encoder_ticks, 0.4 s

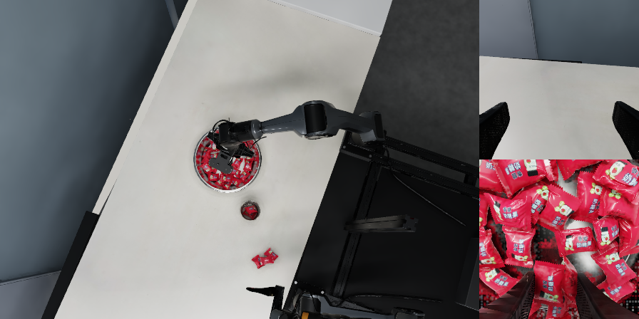R joints 25 132 -101 2 64 -62, 404 -96 39, -2 -2 -100, 100 -9 -1, 38. L joints 17 24 -45 -3 46 3, 190 335 339, 92 12 -37, 13 -99 0, 100. Camera 282 164 1463, 6 -16 -98, -93 -35 0
2336,3553,903,2074,2776,1341,38,2246,2326,1541,2017,2570,2080,100

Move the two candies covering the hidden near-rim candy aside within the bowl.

2336,3569,900,2077,2769,1340,32,2246,2326,1541,2017,2570,2080,100
